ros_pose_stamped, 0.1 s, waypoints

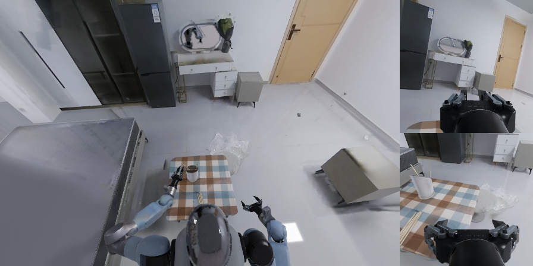R 301 -332 250, 79 21 -58, 26 -97 -1, 103. L 595 152 264, 93 -37 -1, -36 -91 18, 28. Camera -46 17 1412, 66 -3 -75, -8 -100 -3
right_pose: {position: {x: 0.3015, y: -0.3316, z: 0.2505}, orientation: {x: -0.882, y: -0.113, z: -0.453, w: 0.061}}
right_gripper: {position: 0.1034}
left_pose: {position: {x: 0.5949, y: 0.1517, z: 0.2644}, orientation: {x: 0.708, y: -0.071, z: 0.675, w: 0.194}}
left_gripper: {position: 0.0277}

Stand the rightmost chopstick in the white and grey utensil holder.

left_pose: {position: {x: 0.5706, y: 0.1586, z: 0.2845}, orientation: {x: 0.707, y: -0.065, z: 0.675, w: 0.198}}
left_gripper: {position: 0.0301}
